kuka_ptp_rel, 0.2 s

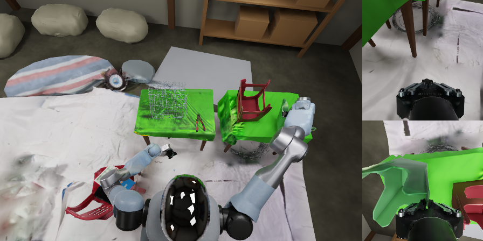R joints -118 -60 12 48 -36 34 27, 639 -647 716, 38 -22 -90, 12 98 -19, 5. L joints 33 -56 28 -71 -12 20 35, 451 67 301, 19 -53 -82, -94 -33 -1, 0. Camera -4 18 1773, 47 2 -88, 7 -100 1

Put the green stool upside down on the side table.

R: PTP_REL {A1 -2.59, A2 -0.97, A3 0.41, A4 -3.26, A5 -0.34, A6 0.61, A7 1.08}
R: GRIP(0.0)
